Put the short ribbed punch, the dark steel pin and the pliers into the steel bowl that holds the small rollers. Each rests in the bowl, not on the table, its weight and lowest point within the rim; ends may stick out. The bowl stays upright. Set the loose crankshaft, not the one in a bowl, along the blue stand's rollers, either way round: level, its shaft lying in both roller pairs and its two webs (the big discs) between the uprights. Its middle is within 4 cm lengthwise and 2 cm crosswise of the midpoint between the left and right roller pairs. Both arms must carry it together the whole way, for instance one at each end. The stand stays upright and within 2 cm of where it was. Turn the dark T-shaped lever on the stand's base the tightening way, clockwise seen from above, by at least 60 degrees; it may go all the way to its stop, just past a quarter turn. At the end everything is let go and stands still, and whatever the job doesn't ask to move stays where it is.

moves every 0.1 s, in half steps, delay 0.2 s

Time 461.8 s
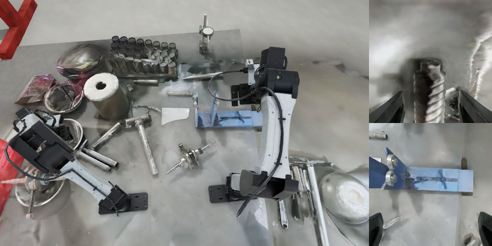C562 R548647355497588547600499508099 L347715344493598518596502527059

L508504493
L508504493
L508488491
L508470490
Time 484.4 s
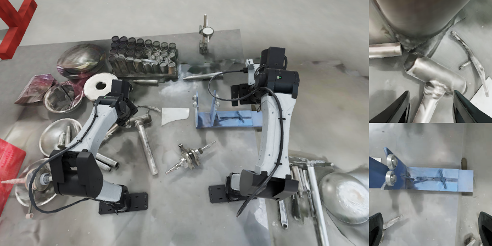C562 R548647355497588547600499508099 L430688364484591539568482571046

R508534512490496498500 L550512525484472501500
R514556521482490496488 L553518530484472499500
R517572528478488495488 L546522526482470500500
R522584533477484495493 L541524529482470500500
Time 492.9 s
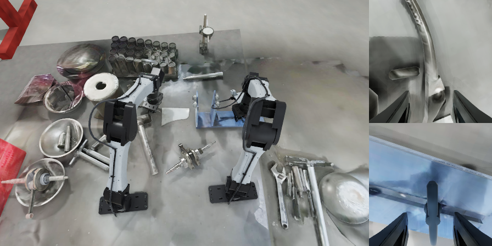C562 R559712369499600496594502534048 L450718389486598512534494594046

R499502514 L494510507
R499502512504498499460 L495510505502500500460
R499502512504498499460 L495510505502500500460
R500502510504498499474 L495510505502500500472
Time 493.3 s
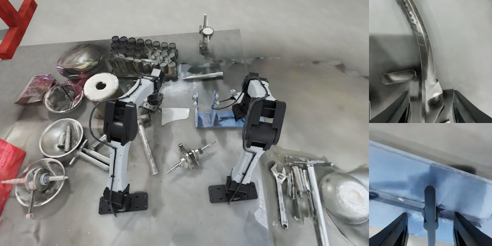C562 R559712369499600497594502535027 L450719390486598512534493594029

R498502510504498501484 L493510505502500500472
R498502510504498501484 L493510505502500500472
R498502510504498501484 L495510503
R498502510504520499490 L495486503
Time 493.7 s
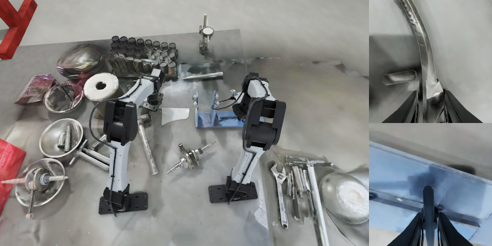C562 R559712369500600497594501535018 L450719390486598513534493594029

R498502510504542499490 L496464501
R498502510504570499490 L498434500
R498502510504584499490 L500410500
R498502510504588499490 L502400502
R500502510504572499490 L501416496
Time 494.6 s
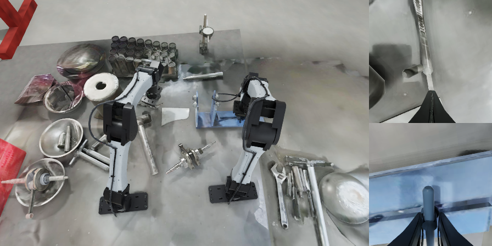C562 R558712370498600497596501471018 L450705390486598512534494594000

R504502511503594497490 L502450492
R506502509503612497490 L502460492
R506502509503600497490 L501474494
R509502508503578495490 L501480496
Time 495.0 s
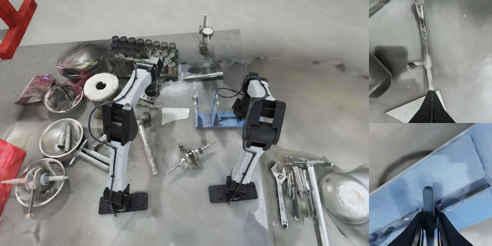C562 R558712370497600498579501438018 L450702390486598511534494594000

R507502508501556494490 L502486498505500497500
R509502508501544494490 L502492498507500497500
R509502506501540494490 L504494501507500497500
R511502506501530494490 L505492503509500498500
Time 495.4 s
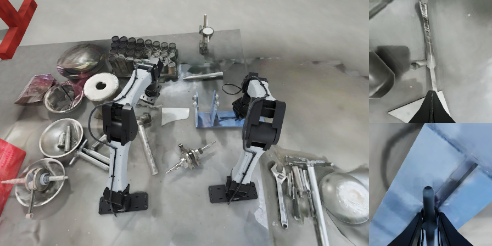C562 R558712370496600498555501417018 L450703389485598510534496594000

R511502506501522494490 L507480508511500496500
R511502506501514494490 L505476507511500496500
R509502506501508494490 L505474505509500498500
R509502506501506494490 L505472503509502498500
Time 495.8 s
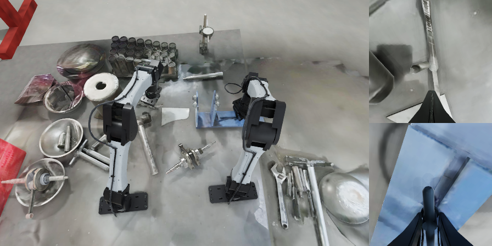C562 R558712371496600499546500411018 L450706389485598509534496594000

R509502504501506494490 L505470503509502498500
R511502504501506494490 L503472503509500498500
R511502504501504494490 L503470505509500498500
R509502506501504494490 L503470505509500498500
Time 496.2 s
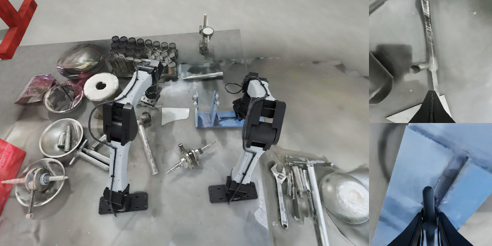C562 R558712371496600499545500411018 L450706389485598509534496594000

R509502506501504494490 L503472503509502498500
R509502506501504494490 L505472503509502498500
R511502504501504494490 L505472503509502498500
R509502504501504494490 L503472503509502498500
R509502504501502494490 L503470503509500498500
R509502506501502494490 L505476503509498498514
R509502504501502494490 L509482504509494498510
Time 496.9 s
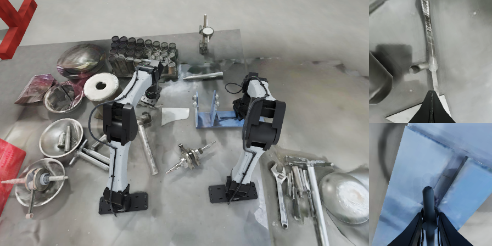C562 R558712371496600499545500411018 L450706389485598509533496594000

R509502504501502494490 L511492504509490498527
R511502504501502494490 L515504505509484498518
R511502504501502494490 L513524505507486497517
R509502504501502494490 L513540505504488499507
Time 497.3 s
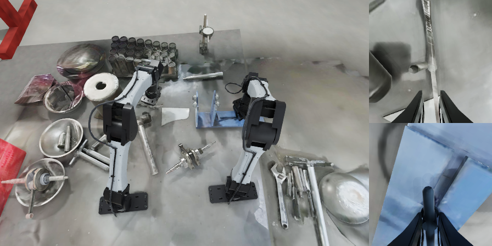C562 R558712371496600499545500411018 L450706389485598510529494596029

R509502506501502494490 L507550508504492499500
R509502504501502494490 L504550509
R509502504501502494490 L502548509
R509502504501502494490 L502540511
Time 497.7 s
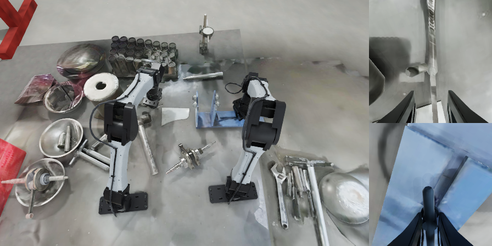C562 R558712371496600499545500411018 L450713389485598510524494597035

R509502504501502494490 L502532511
R511502504501502494490 L502528509
R511502504501502494490 L501526504
R509502504501502494490 L502526502
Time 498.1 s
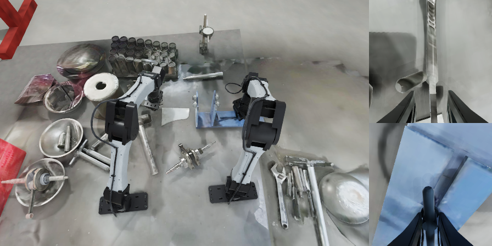C562 R558712371496600499544500410018 L451717391485598511523492597035

R509502506501502494490 L502526500
R509502504501500494490 L502524502
R509502504501500494490 L502520500
R509502504501500494490 L502516500
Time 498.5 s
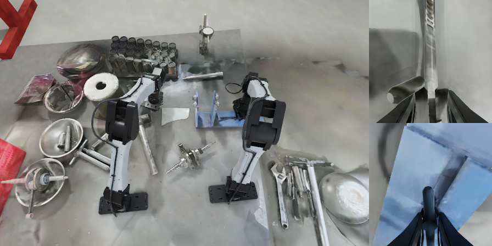C562 R558712371496600499544500410018 L451719391486598512523492597035

R509502504501500494490 L502514500500502500465
R509502504501500494490 L502512500500502500465
R509502504501500494490 L500512500500502500486
R509502504501500494490 L500512498500502502495
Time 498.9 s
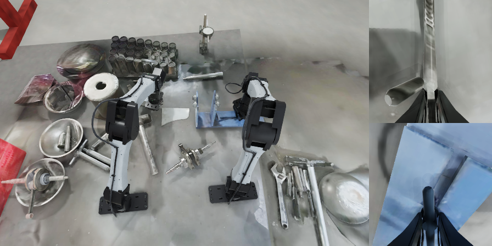C562 R558712371496600499544500410018 L451719391486598512523492597006

R509502504501500494490 L500512498500502502495
R509502504501500494490 L500512498500502500495
R509502504501500494490 L500512498
R509500504 L500512498
R509502504 L500512498
R510500502 L500512498
R508502502 L500512498
R508502502 L500510498
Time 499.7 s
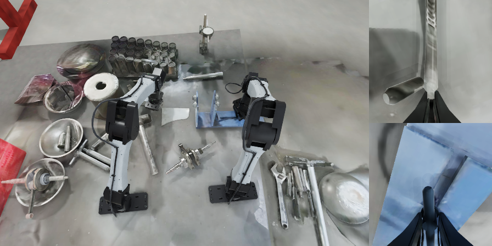C562 R558712371496600499544500410018 L451719391486598512523491597006

R508500502 L500512498
R508502502 L500512498
R508502502 L500510498
R508502502 L503488497
R508502502 L503464497
R508502502 L505422495
R508500502 L508380493
R508500502 L509368498
R508500502 L506378491
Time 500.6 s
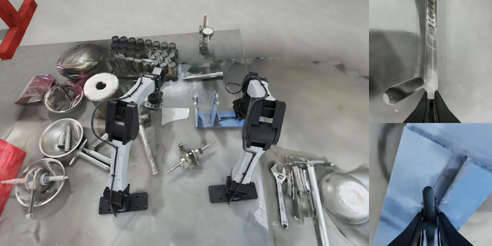C562 R558712371497600499544500410018 L451713391485598511523492597006

R508500502 L503420478
R508500502 L501450476493500503495
R506500501 L503476478
R506500501 L505484487
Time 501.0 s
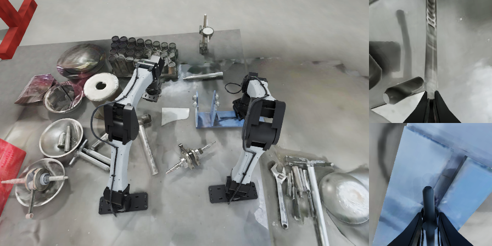C562 R558712371497600498544500410018 L451701392486598512523492597006

R506500501 L505492495
R506500501 L505498495
R506500501 L507502497
R506502501 L508496502
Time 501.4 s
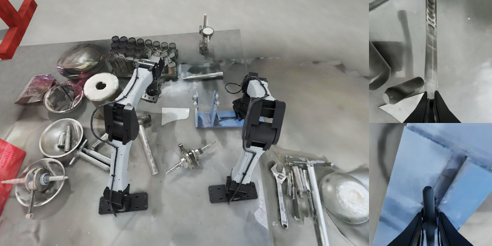C562 R558712371497600498544500410018 L451703390485598509523494597006

R506500501 L507486506506502499495
R506500501 L509482506508502500495
R506500501 L507480504506502499495
R504500501 L507480504506500499495
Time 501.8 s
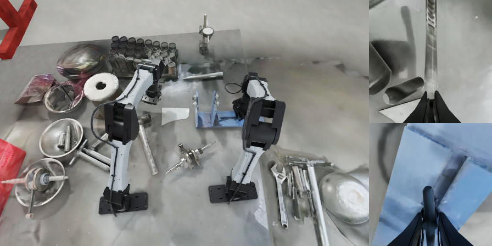C562 R558712371498600498544500410018 L451705390485598509523495597006

R506502501 L507476504506500499495
R506500501 L507474504506502499495
R504500501 L507474504506502499495
R504500501 L507476504506500499495
R506500501 L507476504506502499495
R504502501 L507474504506502499495
R504500501 L507474504506502499495
R505500503 L507474504506502499495
R504500501 L505474503506502499495
R503500503500500498526 L514462484506506499495
R506500501500500498526 L520448465506508499495
R502500500500500500520 L526430444506514499495
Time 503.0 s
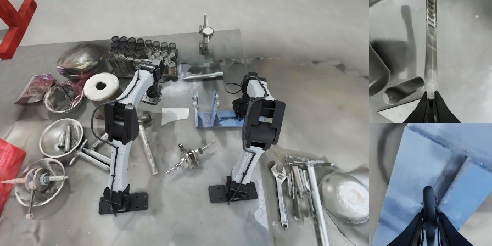C562 R558712371499600498545499410022 L451706389485598508524495597006

R482498498501500513500 L529406439511516496495
R474500497500502518500 L529396439513518497495
R468500495500500520500 L520414455513514497495
R468488495499500522500 L517426450509514498495
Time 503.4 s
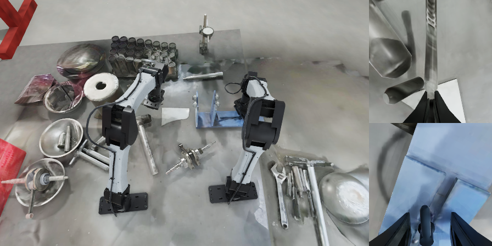C562 R562713372508600499544496410042 L456698378485598510531495595006

R468476495499500522500 L515434438504516499495
R468464495499500522500 L516430426504518499495
R464464494499500524500 L514434442504514499495
R452440477502498529500 L502426431505516497495
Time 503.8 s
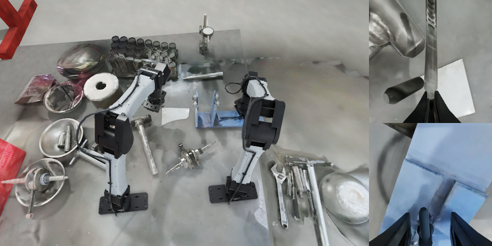C562 R564712372510599499544495410042 L458692371486598511537495593006

R443418459503496533500 L491424418504520499495
R431410438506494538500 L473428404502524500495
R420408424514492542500 L467426407502526498495
R416430423511490543500 L466440427502522498495
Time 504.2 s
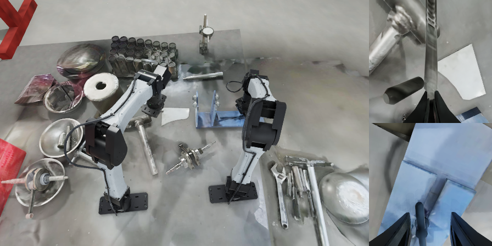C562 R564706370510599500544495410042 L458684360487598513544494590006

R409452419508488547507 L454458435500522498495
R404462422510486549507 L443468439498522498495
R400466422512486550500 L435470441500520498495
R395464427516486550500 L430468446503522497495
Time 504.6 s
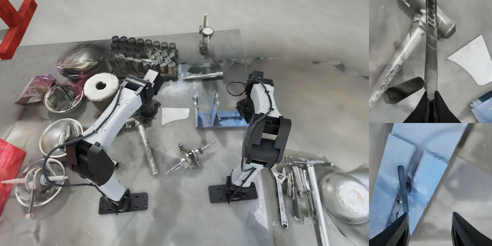C562 R558699357504600505547503412048 L450678348488598515553494584006

R392466430518486551500 L429470450503524497495
R388474429518484551500 L424476451501524496495
R399476448516486548500 L445480462501522496495
R393476453517484546507 L449482461501522496495
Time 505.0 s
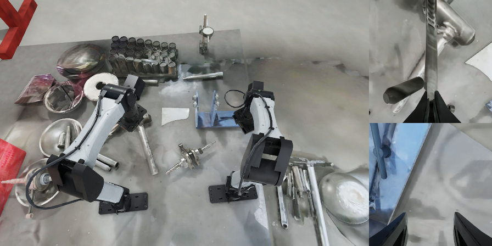C562 R552698347496599509548510413048 L438675342489598516558493581006

R389478454519484547507 L445482460503524497495
R383480444518484549500 L432482455503524497495
R397476456515488546500 L447480462505522497495
R398476462513488546500 L451480463505524497495
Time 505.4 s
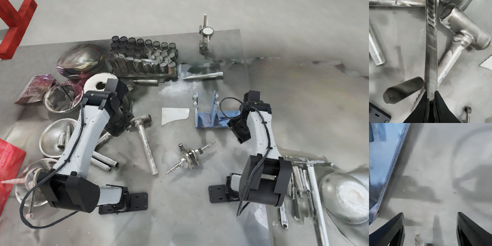C562 R544698339489598515552518417055 L427675336490598515563494577006

R394480461512488548500 L449484463503526495495
R387482454512488548500 L433484457503526497495
R400476460511490545500 L452484465505526497495
R412480473507492542500 L456484468507528497495
